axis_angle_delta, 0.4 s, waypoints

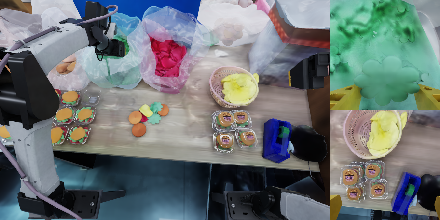R 274 -351 310, 44 0 -90, 3 -100 1, 94. L 593 228 107, 59 -2 -81, -5 -100 -1, 53. Camera 53 -3 569, 46 0 -89, 1 -100 1

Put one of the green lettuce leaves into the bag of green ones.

right position: 0.0 0.0 0.0
left position: 0.8 0.2 -3.2; rotation: -0.29 0.91 -0.30 1.7; gripper: 4.9
